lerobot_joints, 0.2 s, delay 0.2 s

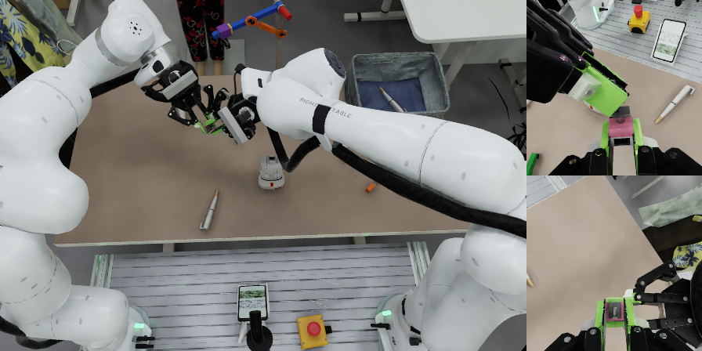R joints 68 -7 -20 -122 53 144 -133, 410 101 282, 3 77 -64, 57 51 64, 22. L joints -3 10 -9 -98 -38 80 141, 434 119 243, -58 -51 -64, -55 82 -15, 22. Camera -140 -8 1093, 45 -1 -89, -4 -100 -1
{"right_j1.pos": 67.9, "right_j2.pos": -7.1, "right_j3.pos": -20.3, "right_j4.pos": -122.0, "right_j5.pos": 52.5, "right_j6.pos": 144.3, "right_j7.pos": -133.1, "right_grip.pos": 25, "left_j1.pos": -3.3, "left_j2.pos": 10.1, "left_j3.pos": -8.7, "left_j4.pos": -98.2, "left_j5.pos": -37.7, "left_j6.pos": 79.8, "left_j7.pos": 141.0, "left_grip.pos": 25}

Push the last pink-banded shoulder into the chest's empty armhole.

{"right_j1.pos": 66.8, "right_j2.pos": -11.0, "right_j3.pos": -21.0, "right_j4.pos": -123.7, "right_j5.pos": 49.1, "right_j6.pos": 142.3, "right_j7.pos": -131.2, "right_grip.pos": 28, "left_j1.pos": -3.3, "left_j2.pos": 10.1, "left_j3.pos": -8.7, "left_j4.pos": -98.2, "left_j5.pos": -37.7, "left_j6.pos": 79.8, "left_j7.pos": 141.0, "left_grip.pos": 0}
